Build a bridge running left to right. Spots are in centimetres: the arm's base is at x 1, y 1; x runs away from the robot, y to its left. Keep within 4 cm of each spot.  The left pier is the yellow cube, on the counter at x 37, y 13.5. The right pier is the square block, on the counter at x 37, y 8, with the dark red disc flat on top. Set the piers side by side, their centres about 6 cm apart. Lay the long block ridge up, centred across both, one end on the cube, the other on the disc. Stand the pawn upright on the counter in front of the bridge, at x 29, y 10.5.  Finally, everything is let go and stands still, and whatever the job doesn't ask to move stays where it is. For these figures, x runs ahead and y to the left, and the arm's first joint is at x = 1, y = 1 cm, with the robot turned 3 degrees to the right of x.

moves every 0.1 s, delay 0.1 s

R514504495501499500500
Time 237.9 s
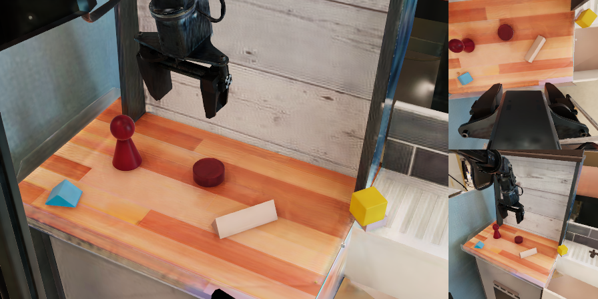C539 R491590375511599509416505554056

R530506492502498499500
R547510487505488498500
R559512486509480497500
R566518485513475499500
R569523487515469500500
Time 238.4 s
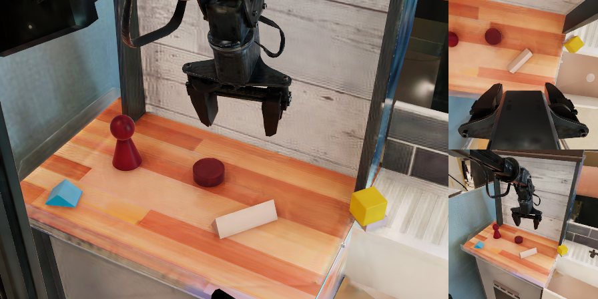C539 R507595373511597522404505526056

R572528493517466502500
R574538497517463505500
R570544508517466506500
R564549513515471506500
R545548512507486506500
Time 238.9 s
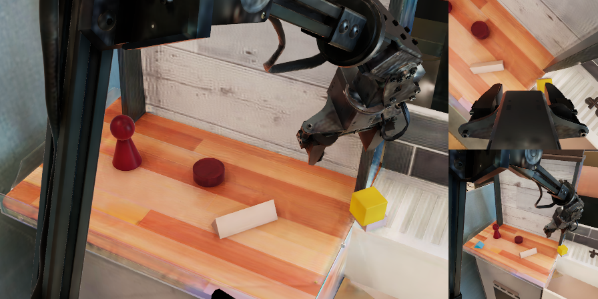C539 R532606376488589544406504466056

R526539511501498505500
R510520508501500503500
R504507504
R502501502
R503499502
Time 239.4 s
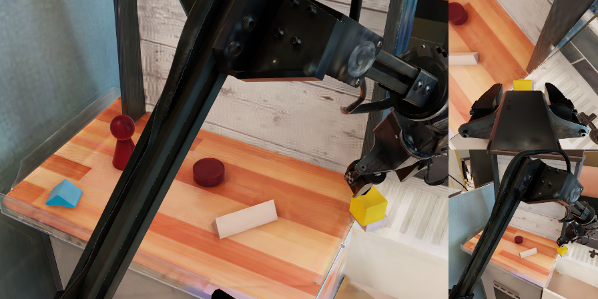C539 R542618379481587545408501460056

R502500501
R502500501
hold
hold
hold
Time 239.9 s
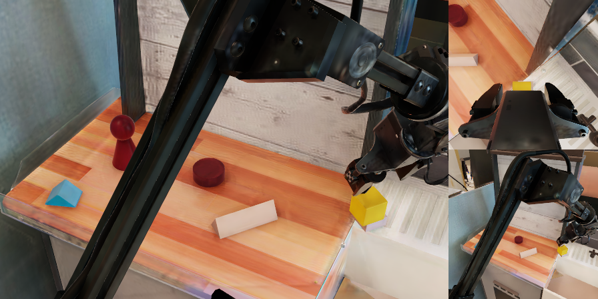C539 R542618380481586546409501460056

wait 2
R499513500499502500500
R499526500499503500500
R498531499
R500527498
R499516498
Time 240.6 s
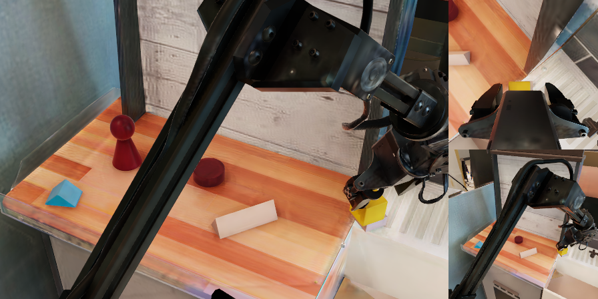C539 R542626380481586547408501461056

R499507499
hold
hold
R501501499500501500460
R501501499500501500460
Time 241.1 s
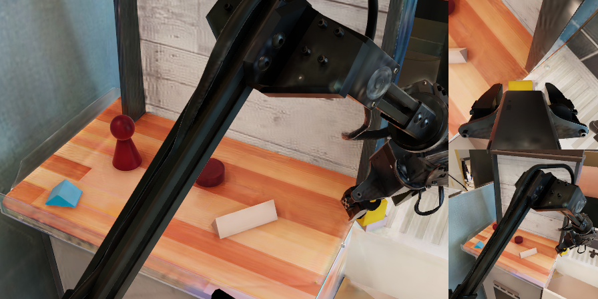C539 R542628380481586547408500461049

R500501500500501500473
R500501499500500500487
R500500499500500500487
R499501499499500500487
R496488494
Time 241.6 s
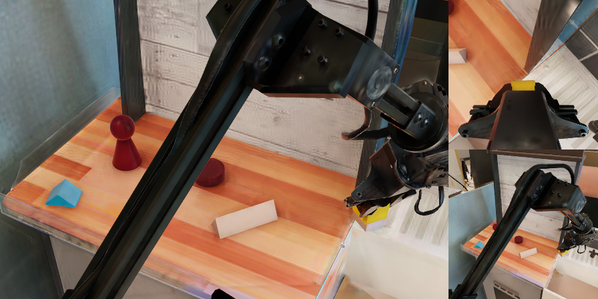C539 R542628380481586547408501462029

R492476487500498500490
R473470487501493499490
R458466493502490497490
R442471504502483498490
R431477516502476500490
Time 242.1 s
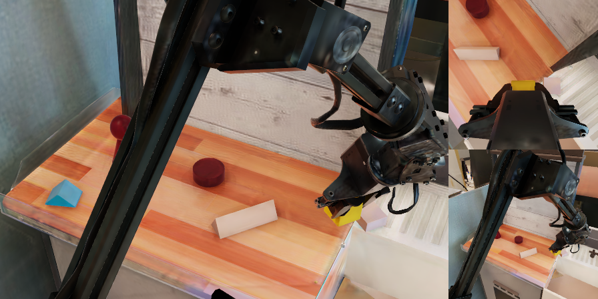C539 R530621374476587544411498454029

R428486525501472499490
R429492528501470499490
R429500532501470499490
R431506534500471499490
R438514533501477499490
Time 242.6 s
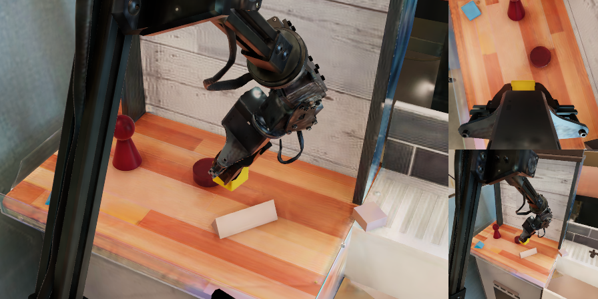C539 R499618385461586532437500423029

R444522530501482499490
R460527519499489500490
R475526512500495500490
R488515505
R495506502
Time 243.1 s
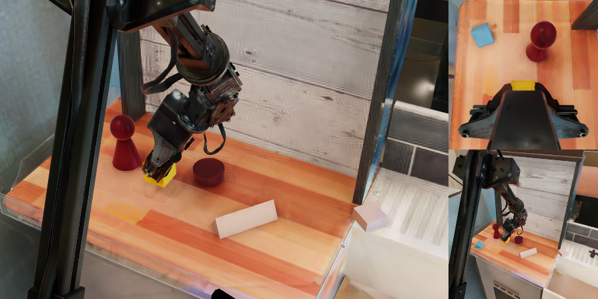C539 R481628394456586523454500411029

R498499503
R499497504
R499498503
R499498503
R499498503
hold
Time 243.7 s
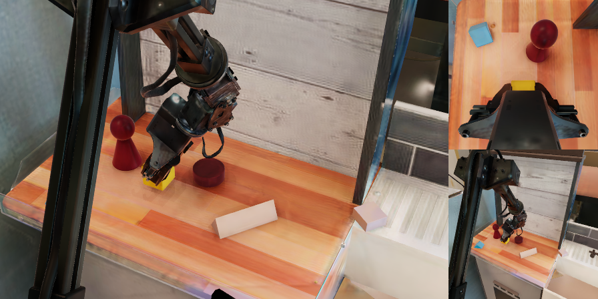C539 R480629395456586524454500411029

hold
hold
hold
R501502498
R503504496499501500490
R505505495
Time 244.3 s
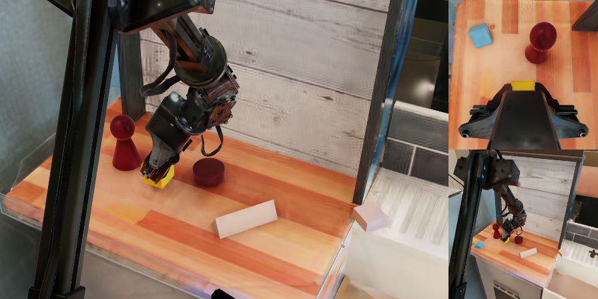C539 R480628395456586524454501411029

R506506495
R505505495
R503506496
R504508497
R503510498
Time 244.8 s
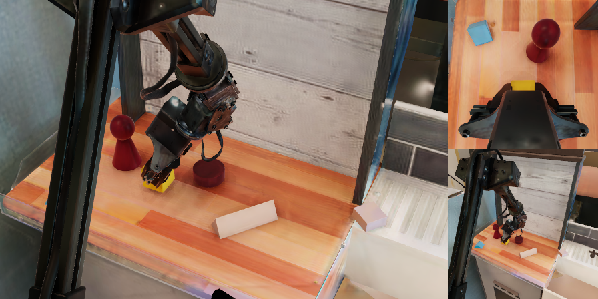C539 R480630395456586524455502411029

R503507497
R504503498
R503502498
R503502498
R503502498
R504502498
R503502499
R502502498
R502501499
R501501499
hold
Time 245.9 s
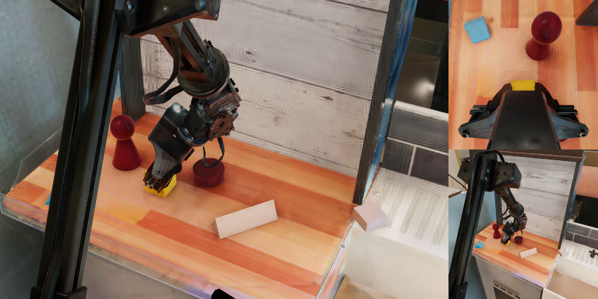C539 R481632395456586524454502411029

hold
R501501499499500500520
R501501499499500500520
R500501499499501500515
R499498501
R498498501
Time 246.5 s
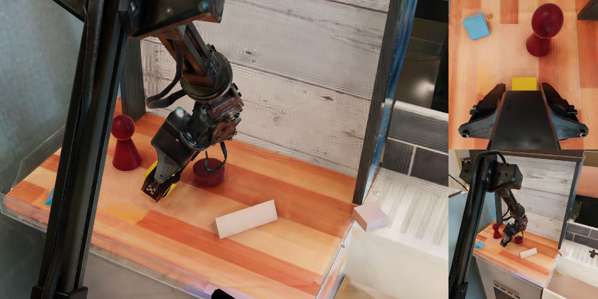C539 R482633394456586524453500412048

R498498502
R500498502
R501485499
R503470499501499501500
R516467489502501500500
R532470477502503498500
R547479467500510498500
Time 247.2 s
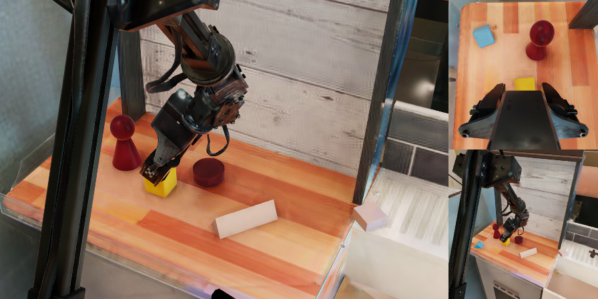C539 R483625392454585526450500413048

R555484465500516498500
R560490465500519497500
R562494466500521497500
R566499470499523498500
R569503473499524499500
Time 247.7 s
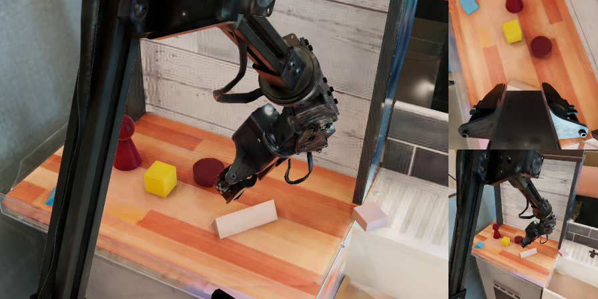C539 R508620378464585538427499431048

R567508481498521499500
R566512487498520500500
R554518501498514501500
R546521512497510501500
R526519519497503501500
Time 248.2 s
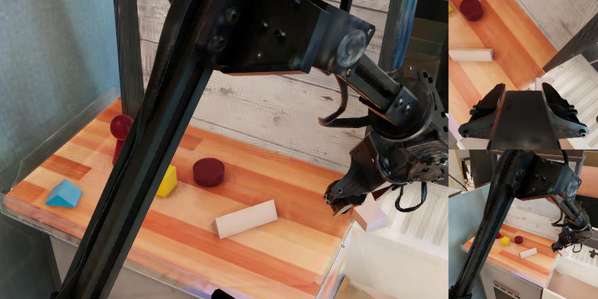C539 R538622376480585548409501460048

R511518521498498501500
R501512512498497501500
R497507504497497500500
R496504500497497500500
R498502499498497500500
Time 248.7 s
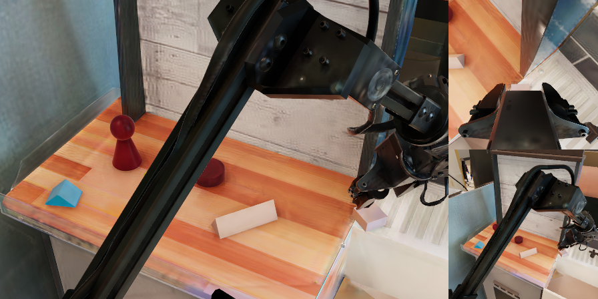C539 R543626382480585548407500462048

R498502499
R497503499498498500500
R498502500
hold
hold
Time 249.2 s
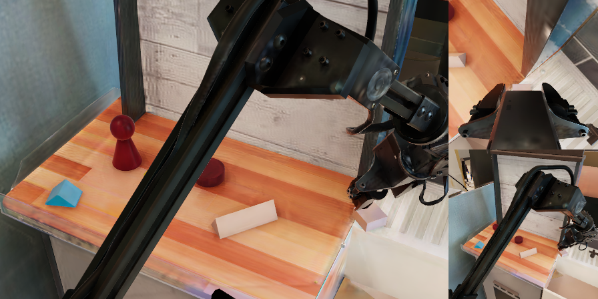C539 R543627382479586547408499461048

hold
hold
R501508496
R502517493
R501520494
R502516498
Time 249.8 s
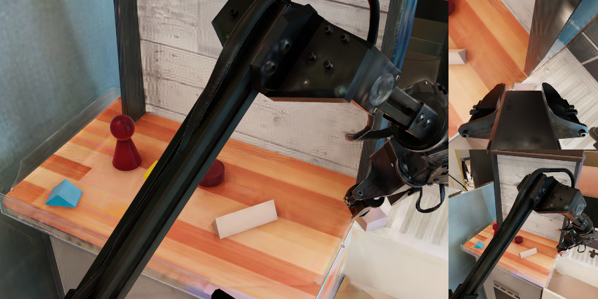C539 R542630381478587545409498459048

R502509500
R502503500
R502500500
R503499500
R503499501
R503499501
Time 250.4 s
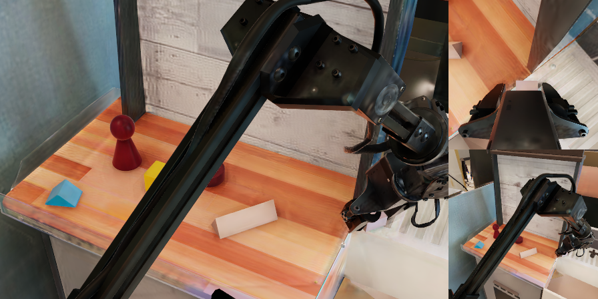C539 R542634380477587544409497458048

hold
hold
hold
hold
hold
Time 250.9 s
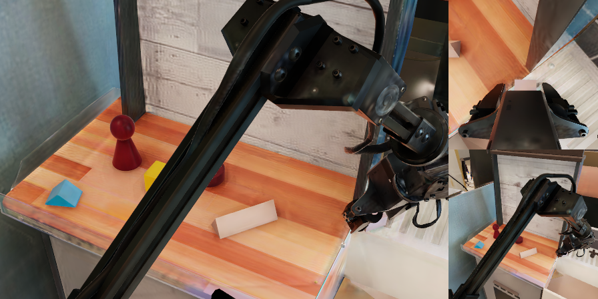C539 R542634380478587544409498458048

hold
hold
R499500500501500499467
R499500500501500499467
R500500500500500500479
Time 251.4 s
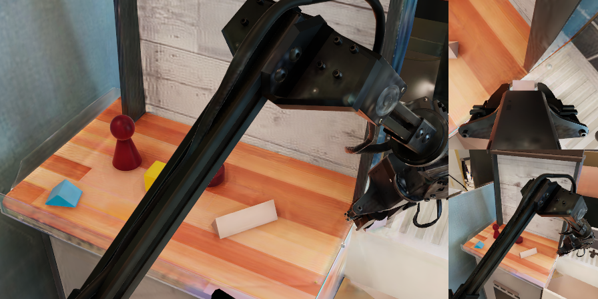C539 R543634380479587545409500458032

R500500500500500500488
R499500500500500500488
R500500499500500500488
R498488495499499500490
R495477490
R482471485499505499490
R472466485501512498490
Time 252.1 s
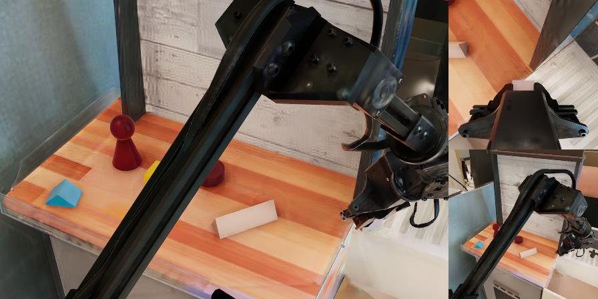C539 R540631378478587545409498459027

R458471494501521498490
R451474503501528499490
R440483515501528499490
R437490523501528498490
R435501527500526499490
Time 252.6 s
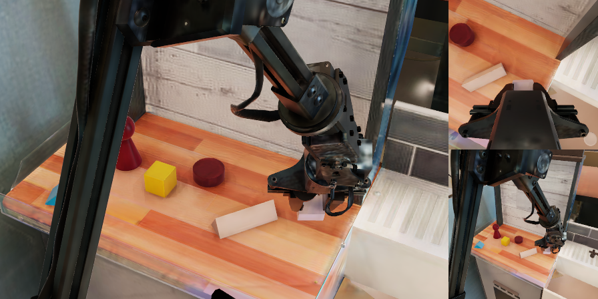C539 R521622375503587549400499509021

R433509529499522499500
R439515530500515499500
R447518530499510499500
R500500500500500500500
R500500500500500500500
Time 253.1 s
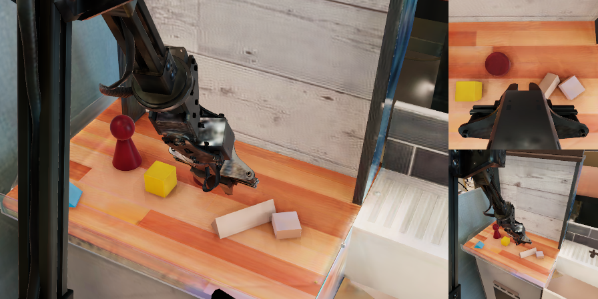C539 R498625385522586546411498545015

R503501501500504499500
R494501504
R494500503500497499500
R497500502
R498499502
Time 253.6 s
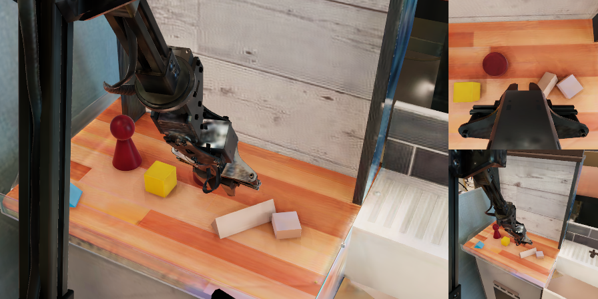C539 R500625384523586545413498548015

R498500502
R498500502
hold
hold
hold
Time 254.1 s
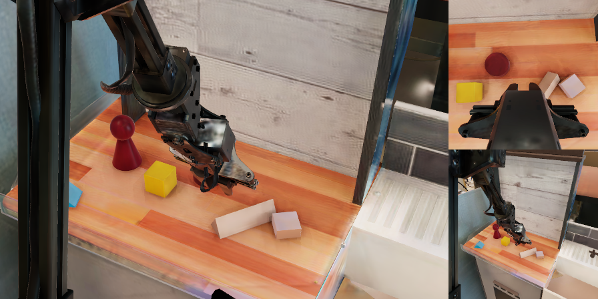C539 R499625385523586546413498549015

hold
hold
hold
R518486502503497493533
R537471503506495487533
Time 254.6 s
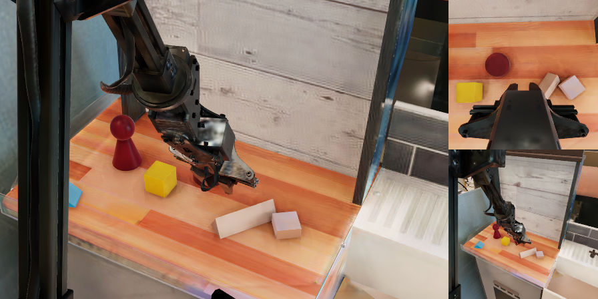C539 R500625385524586546411500546021

R530481498502486497521
R518493492496487505500
R512501487491495504500
R509508480481484509500
R517511478478471507500
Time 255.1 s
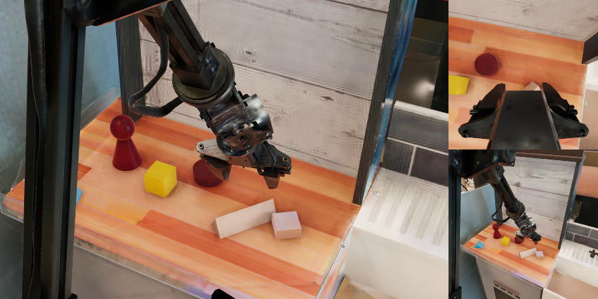C539 R506621383512588546403502523048

R534508480484472501500
R530516483490482500500
R522520488494491501500
R511514491496497502500
R505506495
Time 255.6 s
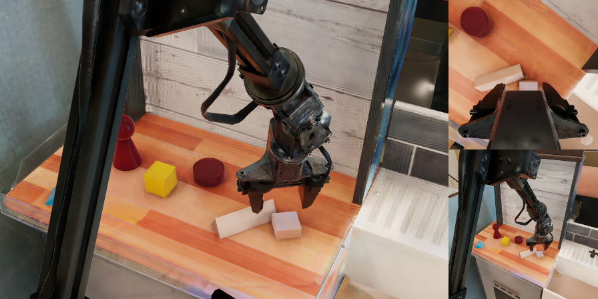C539 R516627378498596528401501487048

R502500497
R502500497
R502500497
R501500497
R501501498
hold
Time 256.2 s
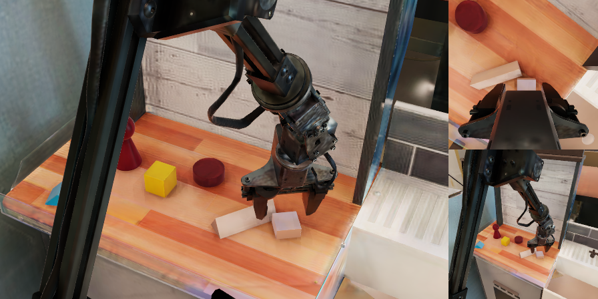C539 R517627377497596527401500487048

hold
hold
R501503495500501500500
R502507490499503501500
R503511493500504501500
R501515497
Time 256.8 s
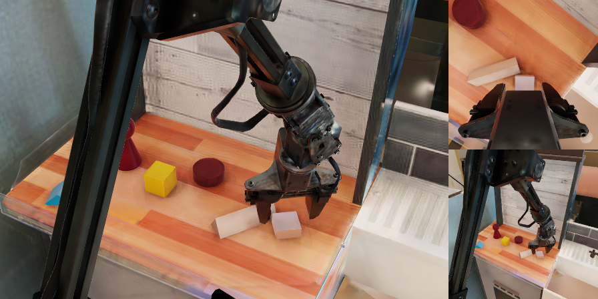C539 R518628375497596526401501486048

R500516499
R498514500501503501500
R499509501501504501500
R499504501501504501500
R499501502501504501500
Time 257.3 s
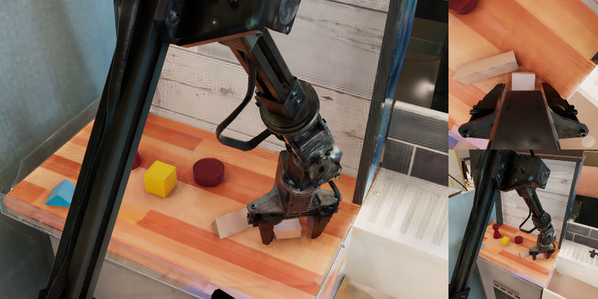C539 R519634374497597525401502484048

R499500502501504501500
R499500502501504501500
R499500502502504501500
R499500502501503501500
hold
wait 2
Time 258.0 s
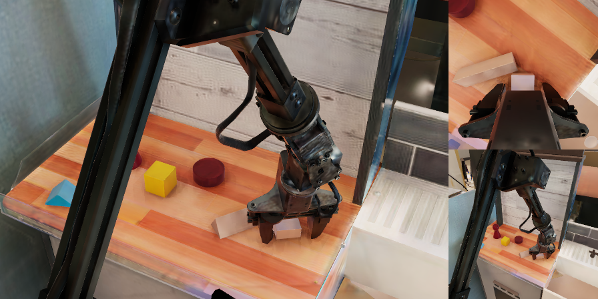C539 R519634374498597526401501486048

R499498504500499500467
R499498507500497500467
R499499506500497499479
R500499503500498499488
R496487501500499500488
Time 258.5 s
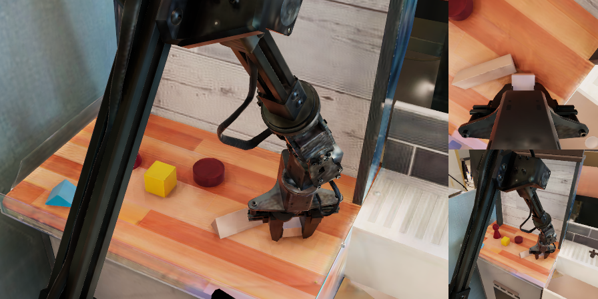C539 R519634375498596526401501488027

R493475501500499500488
R480473508500509498490
R470472517501518496490
R456481522501522497490
R451486525501525497490
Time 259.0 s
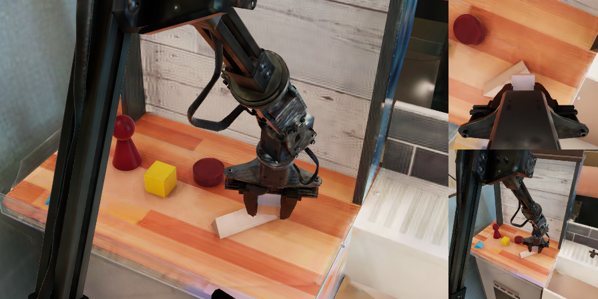C539 R510627378501597525402497518027

R451498526501519497490
R453506527501512497490
R469515517500503497490
R484522508500495497490
R495516502500495498490
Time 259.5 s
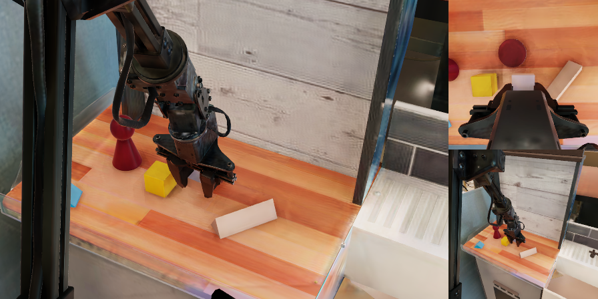C539 R492628387510596524413497548027

R499506501499496498490
R501499502500497498490
R502499501500497498490
R502499501500497498490
R502499501500497498490
R501499502
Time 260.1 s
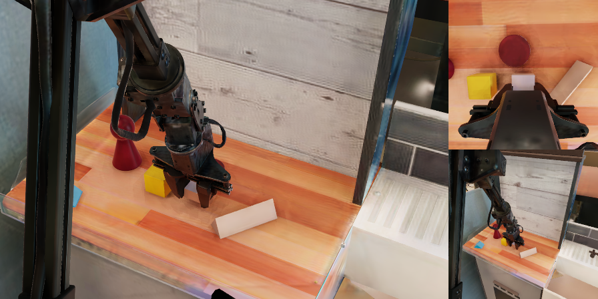C539 R491631386511597524412498547027

hold
hold
hold
hold
R500503500
R502505501
